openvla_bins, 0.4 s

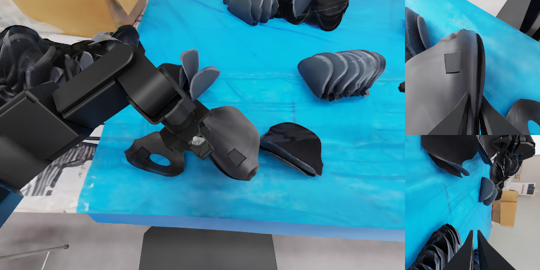R 423 -99 370, -88 8 47, -43 -56 -71, 6. L 9 27 397, 52 57 63, -75 66 2, 13. Base. Camera 451, 0 -50 -86

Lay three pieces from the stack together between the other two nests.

128 128 128 128 128 128 16 130 138 139 128 131 128 0 128 128 128
